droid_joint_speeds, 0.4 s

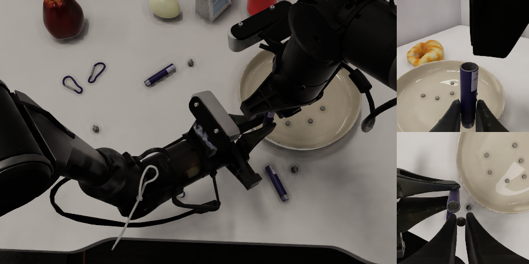R joints 40 98 -75 -2 64 4, 280 -89 171, 9 7 -99, 57 -82 0, 7. L joints -56 119 -39 1 -63 2, 281 -70 106, 57 -78 -24, -81 -59 0, 11. Camera -9 -8 715, 41 5 -91, 7 -100 -2

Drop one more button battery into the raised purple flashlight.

[0.03, 0.09, -0.05, -0.01, -0.04, 0.04, 1.00, 0.00, 0.00, 0.00, 0.00, 0.00, 0.00, 1.00]
